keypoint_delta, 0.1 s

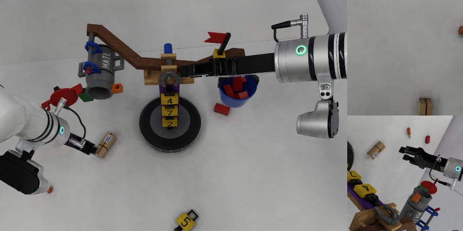R 32 438 309, -84 48 23, -53 -70 -47, 27. L -199 686 287, 13 96 23, -88 0 47, 38. Camera 799, 0 89 46, 100 0 0

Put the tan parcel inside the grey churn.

R500500500498497498502503502 L502511501498501501505501496
